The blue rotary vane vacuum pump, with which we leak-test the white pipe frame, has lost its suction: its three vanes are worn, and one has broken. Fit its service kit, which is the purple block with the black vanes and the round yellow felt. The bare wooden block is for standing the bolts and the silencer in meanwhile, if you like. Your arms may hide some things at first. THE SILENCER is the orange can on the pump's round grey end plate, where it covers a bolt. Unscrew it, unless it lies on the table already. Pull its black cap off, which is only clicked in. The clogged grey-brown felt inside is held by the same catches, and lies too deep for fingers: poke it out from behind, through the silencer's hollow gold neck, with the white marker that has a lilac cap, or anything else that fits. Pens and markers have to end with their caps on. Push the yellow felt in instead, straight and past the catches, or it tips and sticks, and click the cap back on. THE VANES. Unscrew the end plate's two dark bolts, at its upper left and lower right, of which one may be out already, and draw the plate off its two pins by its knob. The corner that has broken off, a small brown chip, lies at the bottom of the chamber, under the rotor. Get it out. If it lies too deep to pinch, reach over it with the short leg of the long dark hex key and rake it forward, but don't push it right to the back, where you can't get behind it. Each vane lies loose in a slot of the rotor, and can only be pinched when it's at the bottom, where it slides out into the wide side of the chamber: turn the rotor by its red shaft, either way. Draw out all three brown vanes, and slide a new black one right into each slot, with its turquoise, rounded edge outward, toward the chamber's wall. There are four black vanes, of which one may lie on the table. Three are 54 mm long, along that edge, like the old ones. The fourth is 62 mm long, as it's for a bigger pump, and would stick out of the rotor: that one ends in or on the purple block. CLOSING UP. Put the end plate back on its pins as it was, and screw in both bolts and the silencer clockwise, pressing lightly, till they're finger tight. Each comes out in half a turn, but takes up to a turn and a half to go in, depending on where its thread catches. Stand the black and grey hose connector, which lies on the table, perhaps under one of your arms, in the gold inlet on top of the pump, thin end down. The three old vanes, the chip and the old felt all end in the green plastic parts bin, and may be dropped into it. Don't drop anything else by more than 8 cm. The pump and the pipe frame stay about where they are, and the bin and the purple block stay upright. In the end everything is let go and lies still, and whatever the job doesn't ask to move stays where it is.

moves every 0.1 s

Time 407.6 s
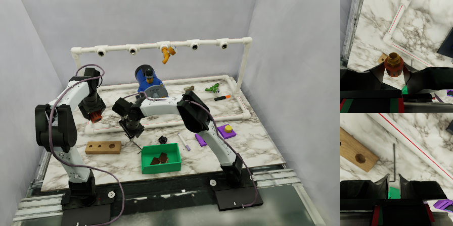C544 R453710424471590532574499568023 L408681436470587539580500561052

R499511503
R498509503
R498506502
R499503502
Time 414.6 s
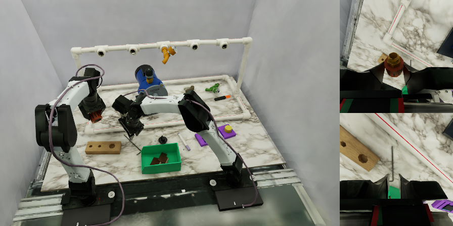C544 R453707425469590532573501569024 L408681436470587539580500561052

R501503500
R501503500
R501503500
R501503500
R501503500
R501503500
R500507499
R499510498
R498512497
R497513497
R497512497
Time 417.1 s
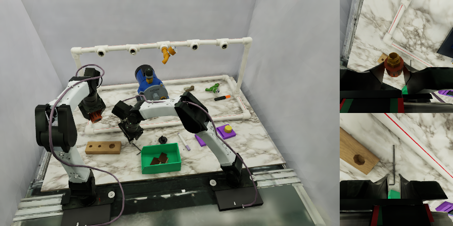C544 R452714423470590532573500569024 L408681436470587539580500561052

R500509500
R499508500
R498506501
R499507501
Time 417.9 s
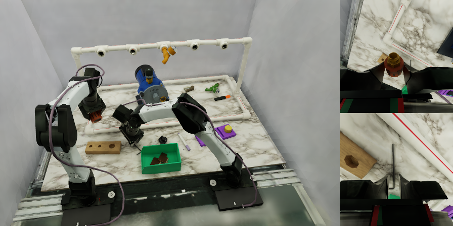C544 R452719423471590531573500569024 L408681436470587539580500561052

hold
hold
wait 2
R500499501500501500476
R500499501500501500476
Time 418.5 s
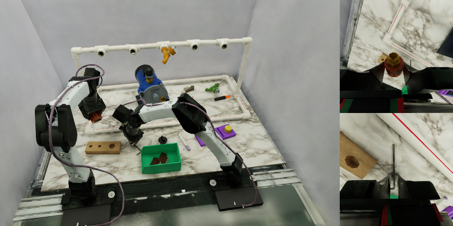C544 R452719423470590531573500569015 L408681436470587539580500561052

R500499501500501500486
hold
hold
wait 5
R500499500500500500514
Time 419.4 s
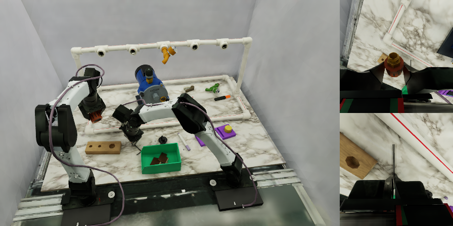C544 R452719423470590532573500568000 L408681436470587539580500561052

R500498500500500500509
R500498500500500500508
R500498500
R500497500500500500511
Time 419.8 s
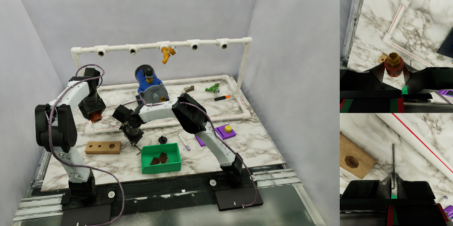C544 R452719423471590532573500568010 L408681436470587539580500561052

R499497501500500500512
R499497501500500501509
R498497501
hold
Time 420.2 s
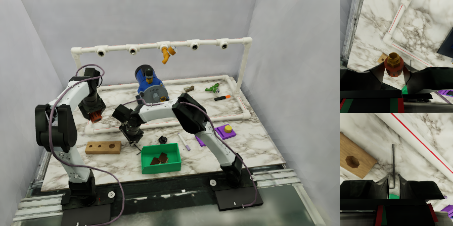C544 R452719423471590532573500568020 L408681436470587539580500561052

hold
R499501500
R499503500
R499505500
R499507500
R499508500
R500510500
R501512500
R502514499
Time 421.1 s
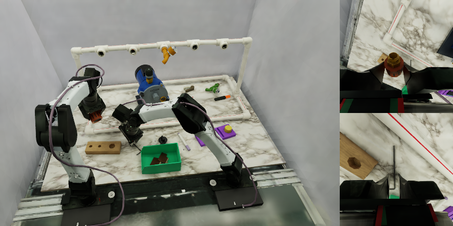C544 R451718424470590532573500568020 L408681436470587539580500561052

R502516498
R503517498
R503515498
R503512498
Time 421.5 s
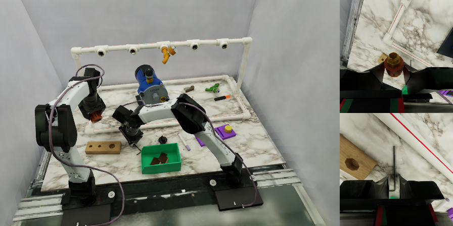C544 R451720424470590532573500568020 L408681436470587539580500561052

R503511498
R500500500500500500500
hold
R500499500
hold
R500500500500500500480
R500500500500500500480
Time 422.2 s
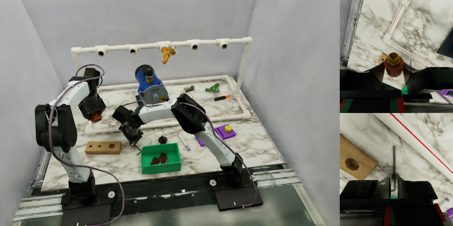C544 R451720424470590532573500568012 L408681436470587539580500561052

R500500500500500500489
hold
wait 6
R500484500 L505500497502505500490
R501470499 L510500494504510499490
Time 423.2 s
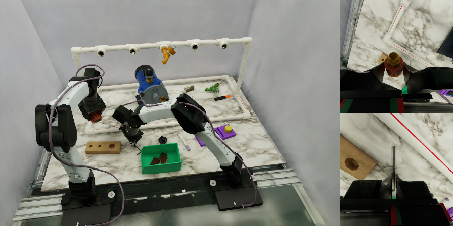C544 R451719424470590532573500568005 L408682436470587539580501560052

R500469499 L510500494504510499490
R501459499 L514495494507514499490
R503451498 L517491498510517499490
R504440497499501502496 L520493496510520499490
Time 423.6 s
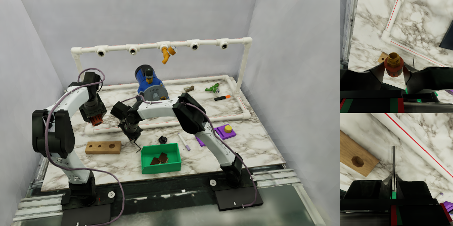C544 R451714424472591531573499568005 L410683432474586545586499551052

R502446498500501503496 L516493499508516499490
R510445490495504505496 L518493500509518498490
R518448482489507505496 L521495498510520498490
R519455481488507504496 L521497496509519498490
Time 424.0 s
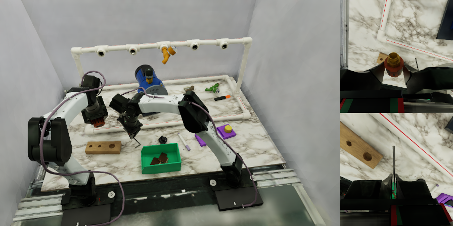C544 R452704422472591529575502566005 L413683431481584551591496541052

R521454477484508506496 L524494496510522498490
R523454476482510507496 L526492498512524498490
R520460479485509506496 L522495499510521499490
R524460475483510506496 L525495497511523498490
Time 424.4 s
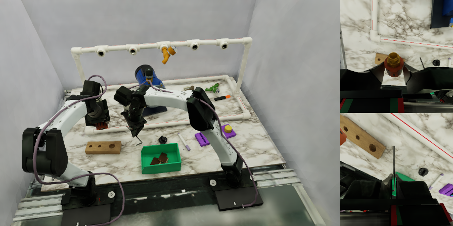C544 R457693417470593519581515557005 L419684426492580559597493522052

R527462470481510506496 L527493498512524498490
R525471473483508504496 L524494498510521498490
R527469471482509504496 L526493497511522498490
R527467469481510505496 L527493497512524498490
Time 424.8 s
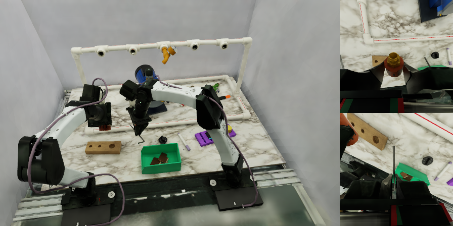C544 R463685411467594509585525547005 L424684424504576564600492504052

R525473471482508504496 L525495497510521498490
R527470469481509504496 L527494496511523497490
R527467468480510505496 L529492497512525497490
R525473470482509504496 L526494497511522497490
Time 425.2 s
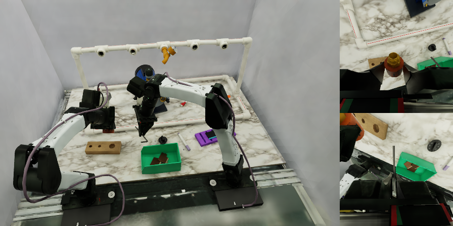C544 R469679404464593498588534534005 L429684421517573567599491486052

R527471467480509505496 L529493495512524497490
R528469465479510505496 L531492495513525497490
R525475469481508504496 L528493496511522497490
R526472467480509505496 L529493494511524496490
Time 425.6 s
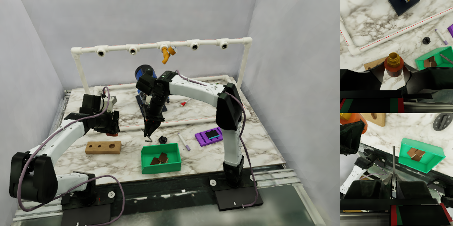C544 R475672397460591488589542520005 L435685418529568567594491468052

R526471465479510505496 L531492494512525496490
R524477468481508504496 L528494494511522496490
R525474466480509505496 L531493492512524496490
R526472464478510506496 L533491492513526496490
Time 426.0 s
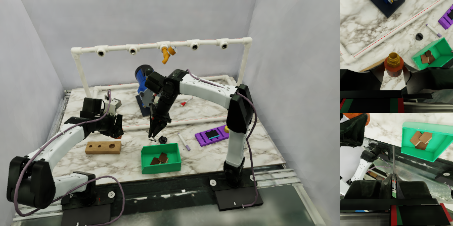C544 R481666390455587479588547505005 L441685415542564565587492451052

R523479469481508504496 L528492493512523496490
R524475467479509505496 L531492491512525496490
R524474465478510506496 L533492490513526496490
R521481470480508504496 L529492492512523496490
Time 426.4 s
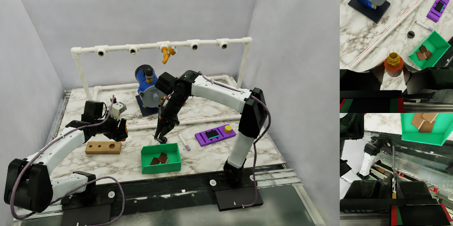C544 R487661383450582472587549491005 L446686412553560560578494438052

R523477468479509505496 L531492489512525495490
R523475467477509506496 L532491489513526495490
R528477462473511506496 L537492485514530495490
R529474460472512507496 L540492482515533495490
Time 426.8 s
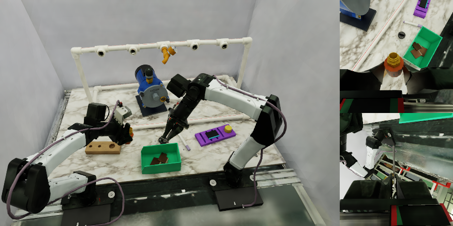C544 R495655374443574464582550471005 L454687408567555551561498421052

R522484469474511507496 L541492482515533494490
R514497480477509506496 L541492482515533494490
R501515497482505504496 L541494481515533494490
R493527510488502504496 L540496480514533494490
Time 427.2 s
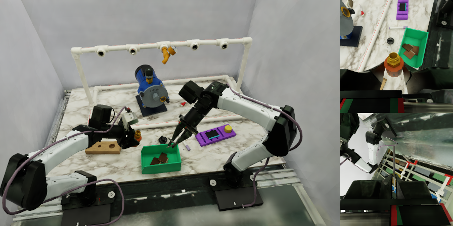C544 R500655369437566459577545455005 L462686404578549538541505409052

R491519509493500505496 L530495485512526494490
R493510504495499506496 L530494485511526494490
R496499498497497507496 L531494483512527494490
R499496496497497506496 L536496479513531494490
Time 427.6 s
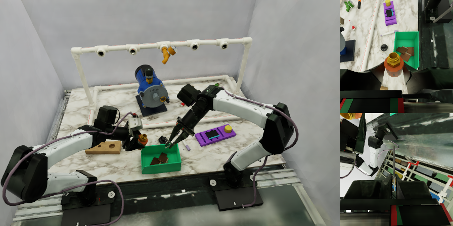C544 R498661373436564459575544451005 L470688400586545521518512402052

R500497495496497505496 L538495477513532493490
R501498495496497504496 L538493478514533492490
R501499495497498503496 L539491478514533491490
R501499496498498502496 L538488480514532491490
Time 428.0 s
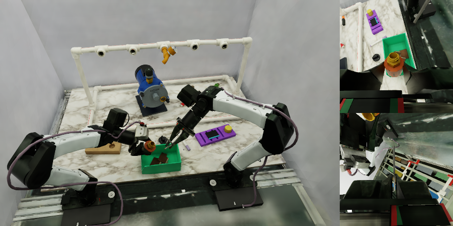C544 R498660372435562456575545452005 L478691394590544503495518402052

R500499498 L535483483514529490490
L532479487514526489490
L523479491511519490490
L521481491509517491490
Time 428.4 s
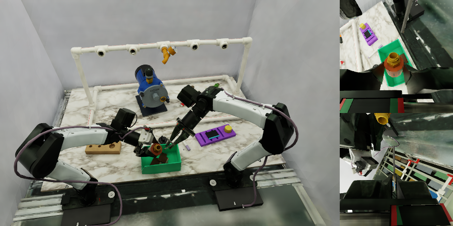C544 R498660371434560455575546452005 L485692390590542488475527407052

L519483491507515491490
L519484490506515492490
L518485490505515492490
L518484490505514492490
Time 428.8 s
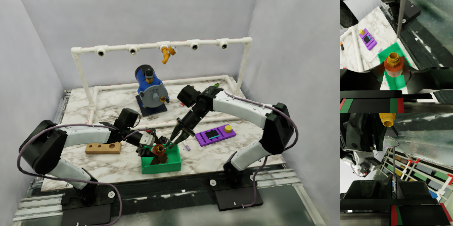C544 R498660371434560455575546452005 L488692389589542482468531411052

L518484490505514492490
L516486489504514493490
L514486491503512493490
L511486493502510494490
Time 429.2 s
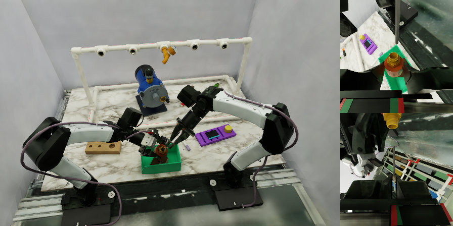C544 R498660371434560455575546452005 L491691389588541478462535414052

L508487492501508494490
L507487492500508495490
L507487491499507495490
L507487491499507495490
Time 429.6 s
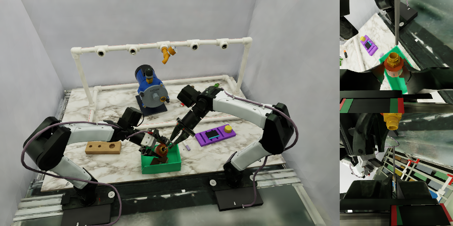C544 R498660371434560455575546452005 L492690388589540477461537415052

L506489492499506495490
L503493494499505497490
L501496496499503498490
L501498498
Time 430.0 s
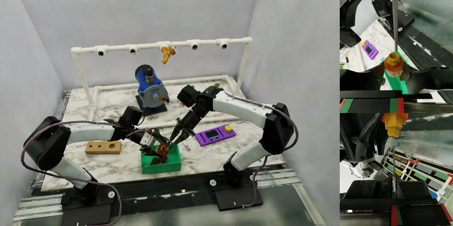C544 R498660371434560455575546452005 L493688387589537472458538417052

hold
hold
hold
hold
L499502501
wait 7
R500501503500501500496
R500502505
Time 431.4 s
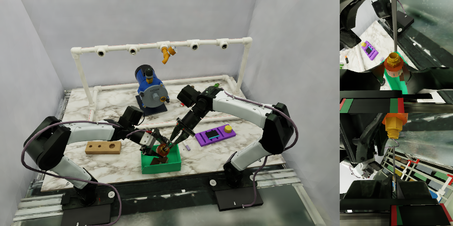C544 R498660372434561455575546452005 L493688386589536471458537417052

R500504507501502500496
R500506508
R499507507
R499509506
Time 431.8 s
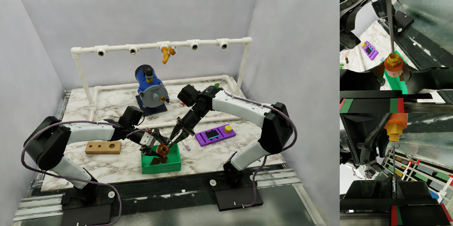C544 R498661373434561456574545451005 L493688386589536471458537417052

R499509505
R499510505
R499511504
R499511503
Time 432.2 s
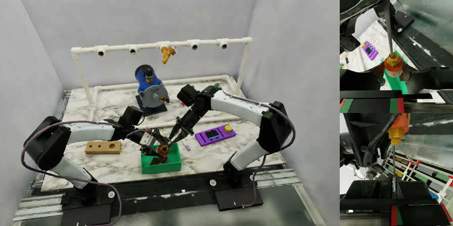C544 R497662375434561457574546451005 L493688386589536471458537417052

R500510502
R501508501
R501507501
R502507500
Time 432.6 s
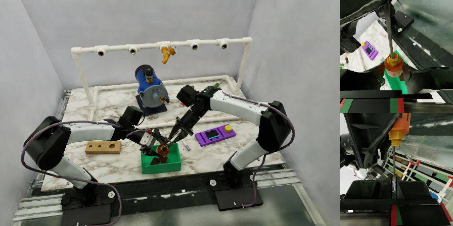C544 R497663375434561457574546451005 L493688386589536471458537417052

R502507500
R501506500
R501503500
hold
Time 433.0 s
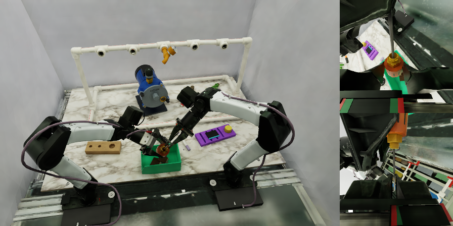C544 R497664375434561457574546451005 L493688386589537472458538417052

hold
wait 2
R499504502
R498508504500500499496
R496513507
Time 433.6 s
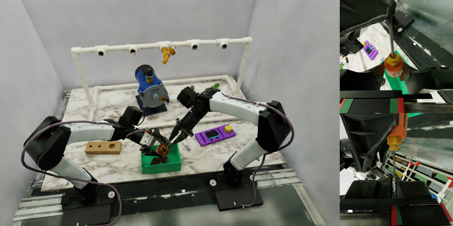C544 R497666376434561457574546451005 L493688386589537472458537417052

R496515509501501499496
R495517511
R495518512
R495517512
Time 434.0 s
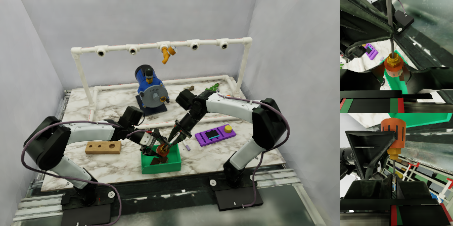C544 R496671379434562457574545450005 L493688386589537472458537417052

R495516511
R496513509
R497509507 L501496499
R497509508 L502494498
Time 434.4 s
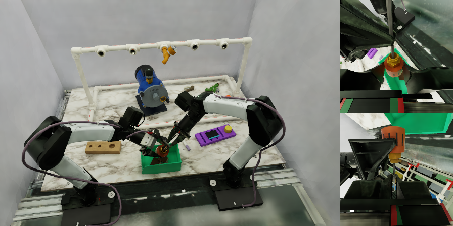C544 R495674380434561456574545450005 L492690387588539473459536416052

R497509508 L502493498
R497511508 L502493498
R497512508 L502493498
R498510507 L502494499
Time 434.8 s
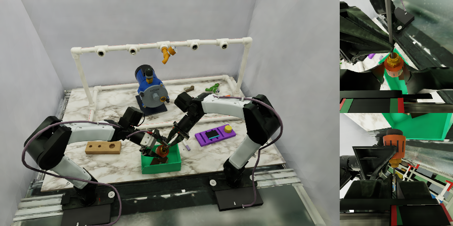C544 R494676382434561457574545451005 L492689387588538472458536417052

R499507505 L502494499
R499504504 L502494500
R500503503 L502495500
R499503503 L502495501
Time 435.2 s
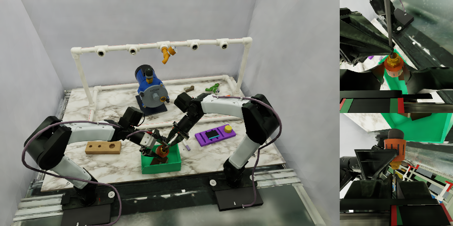C544 R494677382434561457574546451005 L493689386588538472458536417052

R499503503 L502495501
R499503502 L501495501
R500502502 L501496501
L501496502
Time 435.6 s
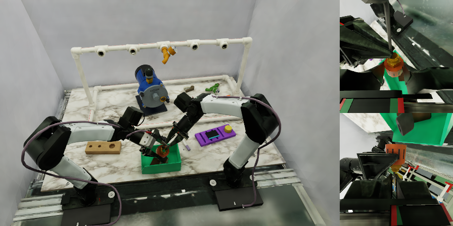C544 R494678383434562458574546451005 L493688386589536471458537417052

L501499503
L500502503
R500499498 L500503503
R500499498 L499503503
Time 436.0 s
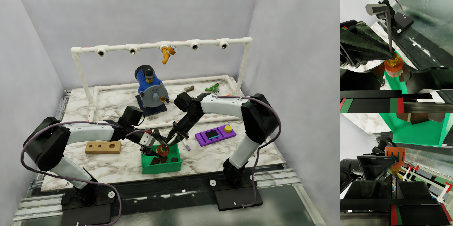C544 R494678383434563459574546451005 L493687386589535471458538418052

R500499498 L499503503
R500499498 L499504503
R500499498 L499504502
R500499498 L499504502
